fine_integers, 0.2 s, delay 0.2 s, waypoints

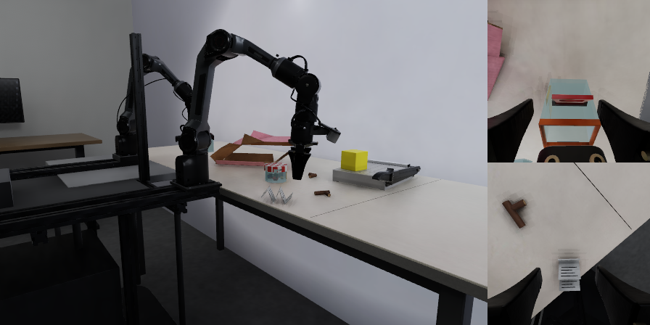R 160 -563 87, -5 6 -100, -74 -67 0, 70. L 219 118 47, 8 25 -96, -95 30 0, 83. Camera -471 -1174 271, 58 79 -18, 80 -60 -1
15964,-56326,8683,-28380,12668,1149,6973,21932,11774,4657,-17210,23554,2274,8331

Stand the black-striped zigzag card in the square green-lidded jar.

15562,-56028,7183,-28388,12700,1162,6974,21776,12053,4853,-17330,23462,2293,8524
